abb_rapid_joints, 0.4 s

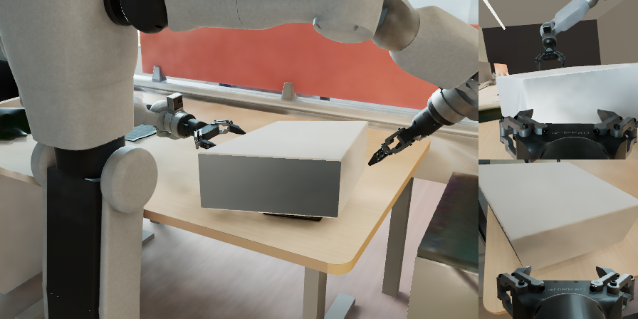R joints -55 -1 -7 62 50 28 -83, 318 -558 174, 18 65 -74, 97 -26 1, 102. L joints 39 -64 27 -72 -34 -23 59, 358 -151 131, -20 -98 -2, -97 20 -13, 102. Camera -725 -808 594, 80 47 -38, 50 -86 -1
T_ROB_R: MoveAbsJ [-55.1,-1.1,-7.4,62.2,49.8,28.4,-83.0], vmax, fine, tool0;
T_ROB_R: g_MoveTo 101.6;
T_ROB_L: MoveAbsJ [39.0,-64.0,27.3,-71.7,-34.1,-23.5,59.4], vmax, fine, tool0;
T_ROB_L: g_MoveTo 101.8;

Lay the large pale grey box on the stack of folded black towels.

T_ROB_R: MoveAbsJ [-54.8,-0.9,-7.2,62.0,49.7,28.3,-83.1], vmax, fine, tool0;
T_ROB_R: g_MoveTo 101.8;
T_ROB_L: MoveAbsJ [39.1,-63.7,27.1,-72.0,-34.3,-23.5,59.6], vmax, fine, tool0;
